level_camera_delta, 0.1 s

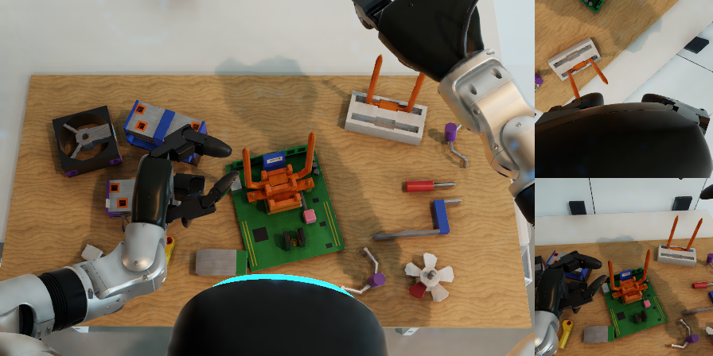R 124 607 414, -22 88 41, -74 -43 52, 38, tips -31 60 136, -31 105 128, -56 40 57. L -51 723 319, 95 -1 32, -32 -4 95, 21, tips 1 68 131, 4 96 133, 43 42 57. Camera 859, -1 92 38, 100 1 0

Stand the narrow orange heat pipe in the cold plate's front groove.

R500500500500500500506t500501500i500500500 L494494500501500499507t500500500i500500500
